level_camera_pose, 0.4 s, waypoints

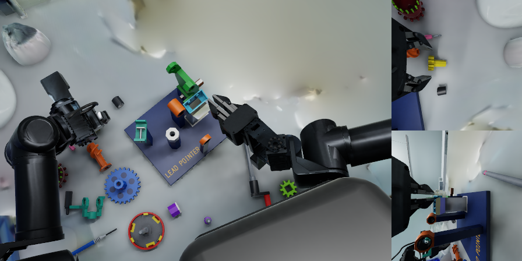R 49 758 266, -60 41 69, -76 0 -65, 11. L -287 859 233, -11 97 22, 85 -2 52, 68. Camera 907, 0 97 25, 100 0 0
R512690317440541569424500435011 L428715308489597522585498552068

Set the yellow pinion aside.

R512689317441542569424500435010 L428717309489597523585497552068
